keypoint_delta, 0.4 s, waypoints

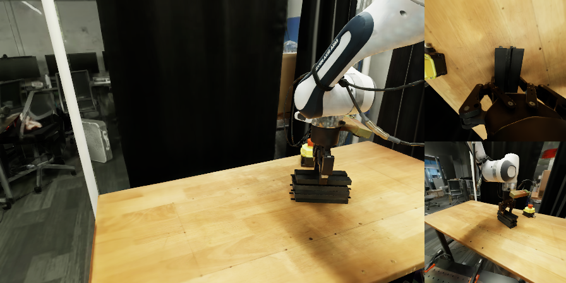R 310 404 730, 0 100 1, -14 1 -99, 64. Camera 479, -2 35 94, 100 5 0

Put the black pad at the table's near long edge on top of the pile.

R500496501493501459504500538
